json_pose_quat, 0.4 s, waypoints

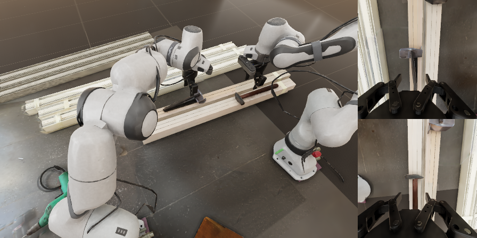R 372 -416 203, 0 0 -100, 100 -4 0, 74. L 472 -88 199, 0 0 -100, -100 4 0, 75. Camera -158 260 979, 51 -23 -83, -42 -91 0
{"right": {"position": [0.372, -0.416, 0.203], "rotation": [0.001, 0.721, 0.693, 0.001], "gripper": 0.074}, "left": {"position": [0.472, -0.088, 0.199], "rotation": [0.002, 0.692, -0.722, -0.002], "gripper": 0.075}}

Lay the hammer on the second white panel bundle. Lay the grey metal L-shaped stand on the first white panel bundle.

{"right": {"position": [0.372, -0.415, 0.201], "rotation": [-0.001, 0.721, 0.692, 0.000]}, "left": {"position": [0.472, -0.089, 0.198], "rotation": [0.000, 0.691, -0.723, -0.001], "gripper": 0.074}}
